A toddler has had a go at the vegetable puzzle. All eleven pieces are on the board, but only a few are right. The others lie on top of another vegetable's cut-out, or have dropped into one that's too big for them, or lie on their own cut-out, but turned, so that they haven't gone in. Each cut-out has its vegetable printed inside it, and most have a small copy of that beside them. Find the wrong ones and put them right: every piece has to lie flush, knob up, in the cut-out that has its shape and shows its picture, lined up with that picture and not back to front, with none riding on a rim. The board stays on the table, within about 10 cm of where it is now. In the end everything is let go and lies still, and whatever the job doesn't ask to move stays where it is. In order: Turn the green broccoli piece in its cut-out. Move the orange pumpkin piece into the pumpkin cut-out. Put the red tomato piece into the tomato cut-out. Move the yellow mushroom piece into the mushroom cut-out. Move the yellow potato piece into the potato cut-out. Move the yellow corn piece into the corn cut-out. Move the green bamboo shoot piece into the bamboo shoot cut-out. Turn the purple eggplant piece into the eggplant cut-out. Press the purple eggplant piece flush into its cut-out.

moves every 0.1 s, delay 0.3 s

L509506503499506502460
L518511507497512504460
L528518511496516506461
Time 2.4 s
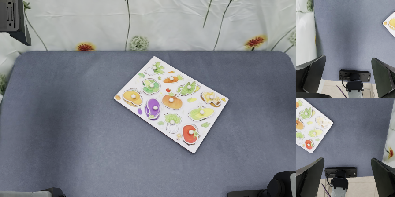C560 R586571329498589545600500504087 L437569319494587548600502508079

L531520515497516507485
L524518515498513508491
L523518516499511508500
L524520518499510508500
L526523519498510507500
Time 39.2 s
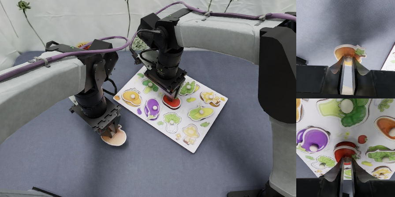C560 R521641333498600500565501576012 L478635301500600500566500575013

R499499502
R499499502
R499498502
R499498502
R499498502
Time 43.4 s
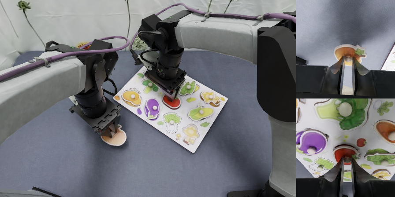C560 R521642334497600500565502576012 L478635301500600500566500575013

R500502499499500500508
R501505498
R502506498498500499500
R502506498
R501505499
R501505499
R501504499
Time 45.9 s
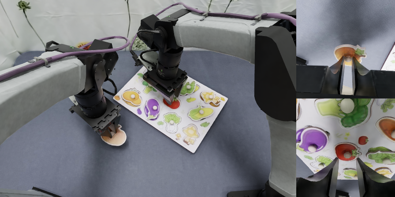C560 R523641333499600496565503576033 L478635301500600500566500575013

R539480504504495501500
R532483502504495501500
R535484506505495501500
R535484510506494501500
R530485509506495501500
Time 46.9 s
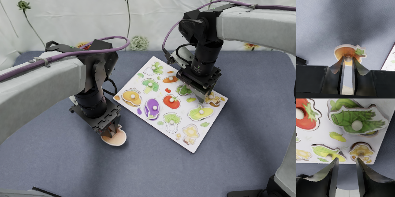C560 R548639333500600493563505577033 L478635301500600500566500575013

R508496510508495501500
R506496511508496500500
R505498511508497500500
R505500510507498500500
R504502509507498501500
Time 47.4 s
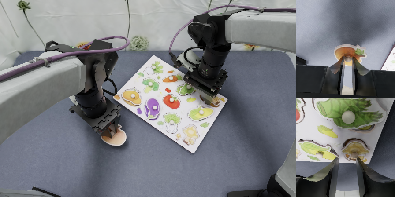C560 R552641333500600493561505579033 L478635301500600500566500575013

R502502509506498501500
R503499508506498501500
R503496508505498501500
R503495507505498500500
R503495507505499500500
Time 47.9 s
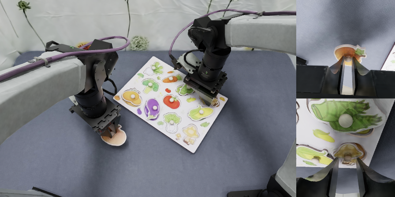C560 R552644334500600496560503580033 L478635301500600500566500575013

R503495508505499500500
R503495508505499500500
R503494507505499500500
R502494506504499501500
R501494506503499501500
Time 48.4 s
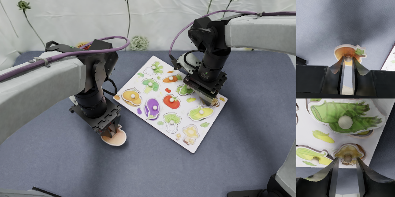C560 R552644334500600496560503580033 L478635301500600500566500575013

R500495505
R500496501
R500497500
R500497500
R500498500
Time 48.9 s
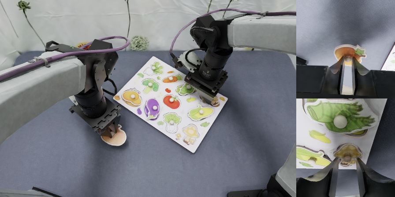C560 R553643335499600499559502581033 L478635301500600500566500575013

hold
hold
hold
R500499499500500499467
R500499500500500499467
R500499499500500500484
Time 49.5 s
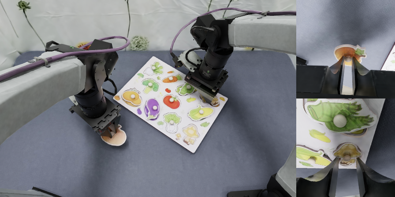C560 R553643336499600500559501581033 L478635301500600500566500575013

R499499500500500500489
R499499499500500500489
R499499499500500500488
R499491500
R500484500500501500490
R499477498500509499490
R497475495500517499490
R494480485499524498490
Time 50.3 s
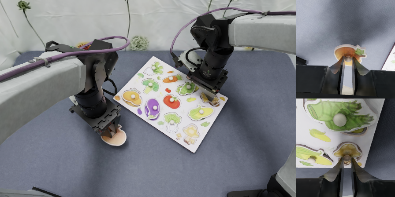C560 R553640336499600500560500580012 L478635301500600500566500575013

R491486477498528498490
R487493471497529497490
R484498468498529497490
R485503466497530497490
R487505464497531497490
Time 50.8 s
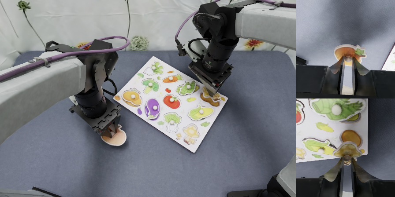C560 R550633334500600503576498565012 L478635301500600500566500575013

R487505467498532497490
R487505467498532497490
R486505468499532497490
R486506468499532497490
R486506469499532496490
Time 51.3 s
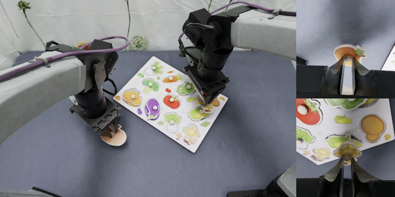C560 R543632323502600503593497537012 L478635301500600500566500575013

R486507470499532496490
R488509471499532496490
R491511472499530496490
R494510477499525497490
R496513484500523497490
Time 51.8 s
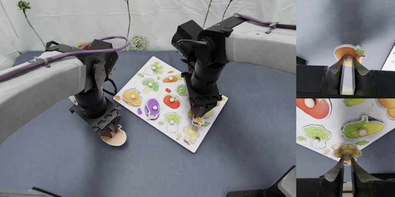C560 R536632312505600503600495501012 L478635301500600500566500575013

R498515489500521497490
R499517491500519497490
R498515494501516498490
R498515496501511498490
R499516498501507499490
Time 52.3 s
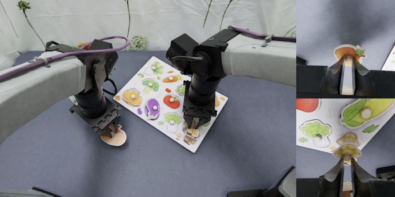C560 R534635307508600501597493478012 L478635301500600500566500575013

R500517498501505499490
R501518498500503498490
R501515498500503498490
R501513498
R502512496499502498490
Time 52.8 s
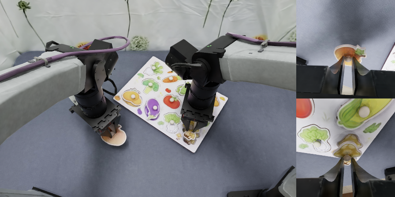C560 R534637307508600502595493470012 L478635301500600500566500575013

R502512495498501498490
R502512495498501498490
R502511496498501498490
R502510496498501498490
R501508498
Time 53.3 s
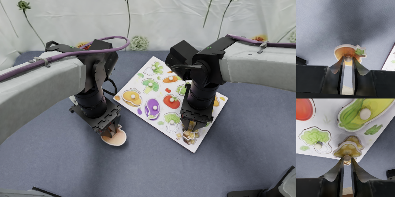C560 R533638307507600503595494469012 L478635301500600500566500575013

R501507498
R501505498
R501502499
hold
hold
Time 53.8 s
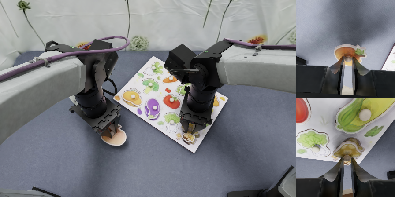C560 R534640306509600501595492469012 L478635301500600500566500575013

hold
R502501500
R504503500
R504503500
R503502501
R502501501
R501500502
R502500501
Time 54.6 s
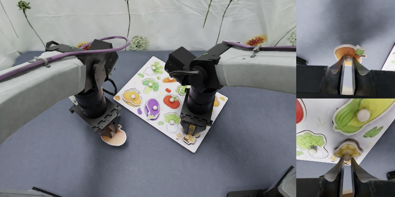C560 R534641306509600501595491469012 L478635301500600500566500575013

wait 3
R502500501
R502500502
R501500501
R501499501
hold
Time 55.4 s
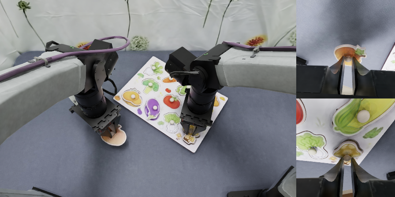C560 R535641306509600501595492469012 L478635301500600500566500575013

hold
hold
hold
hold
hold
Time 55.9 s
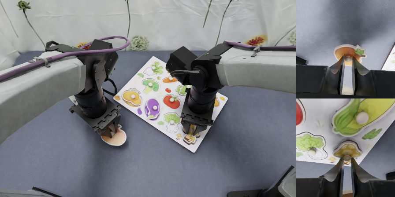C560 R535641306509600501595492469012 L478635301500600500566500575013

R500502499499501499508
R501505498498501498500
R502506497498501498500
R502506497
R501504498
R500503499
R500503499
R500503499
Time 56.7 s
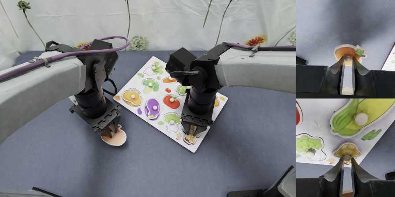C560 R535642306510599500595490469013 L478635301500600500566500575013

R500503499
R500502499
hold
hold
hold
R500495499500500499490
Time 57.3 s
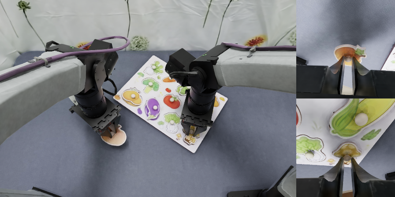C560 R535643306511599499595490469013 L478634301500600500566500575013

R500489499
R500489500
R501489500
R498491501501500500490
R496493503502500501490
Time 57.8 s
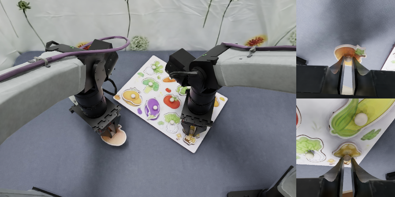C560 R535642306511599499594489469012 L478635301500600500566500575013

R496493503
R496493503
R496493503
R496493503
R496493503
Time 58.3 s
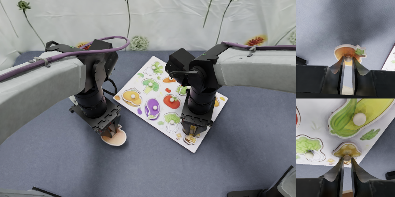C560 R535642306511599499594489468012 L478635301500600500566500575013

R497494502
R498495501
R499496500
R500496500
R500496500
R500497500
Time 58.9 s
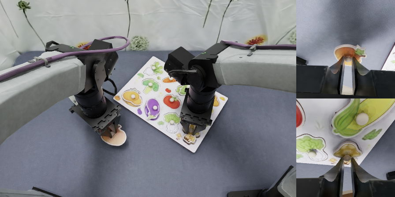C560 R535642306511599500594490468012 L478634301500600500566500575013

R500497500
R499498500
hold
hold
hold
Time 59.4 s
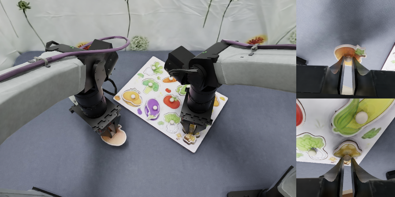C560 R535641306511599501594490468012 L478635301500600500566500575013

hold
R500501499
R499502499
R499502499
R500502499
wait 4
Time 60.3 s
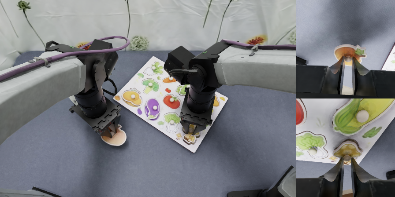C560 R534641306511599501594490468012 L478634301500600500566500575013

R500502499
hold
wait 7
R501503499499500499508
R502505498498500498500
R502507497497500498500
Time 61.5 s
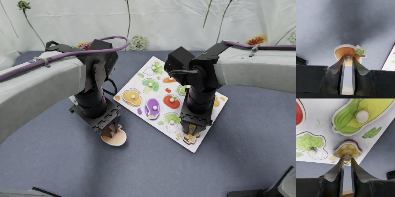C560 R534641306511599501594490468012 L478634301500600500566500575013

R502507497497500498500
R502507497497500498500
R502507497497500498500
R502507497497500498500
R502507497497500498500
R502505498
R501503499
hold
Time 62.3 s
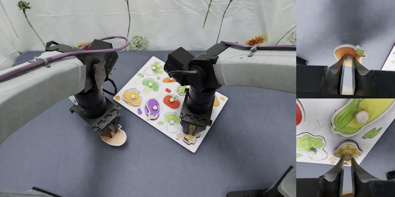C560 R535642306512599500594489468013 L478634301500600500566500575013

hold
hold
hold
R500499500500500500521
R500499500500500500521
R500499500500500500514
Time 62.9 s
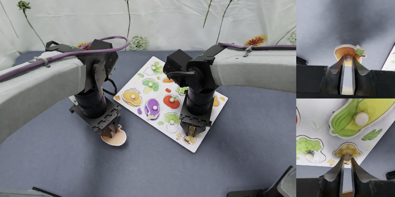C560 R535643305513599499594488468016 L478634301500600500566500575013

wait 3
R500491500
R500484500
R498477502501502501500
R495471504501504502500
R483472513502506504500
